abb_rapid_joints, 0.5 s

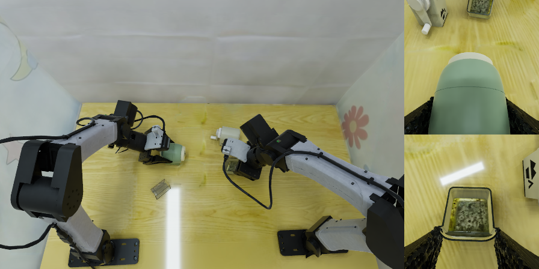R joints 34 87 52 -40 -13 -32, 233 -110 52, 9 32 -94, 92 -39 -4, 54. L joints -11 108 60 -38 53 85, 290 114 48, -12 -80 -59, -99 15 0, 63. Camera 7 22 807, 41 -2 -91, -5 -100 0
T_ROB_R: MoveAbsJ [33.9,86.8,51.8,-39.6,-12.8,-31.9], vmax, fine, tool0;
T_ROB_R: g_MoveTo 53.8;
T_ROB_L: MoveAbsJ [-10.6,108.3,60.4,-37.9,53.5,84.7], vmax, fine, tool0;
T_ROB_L: g_MoveTo 62.5;

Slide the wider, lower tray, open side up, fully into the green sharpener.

T_ROB_R: MoveAbsJ [31.3,86.7,33.8,7.3,-32.0,-26.3], vmax, fine, tool0;
T_ROB_R: g_MoveTo 13.5;
T_ROB_L: g_MoveTo 21.5;
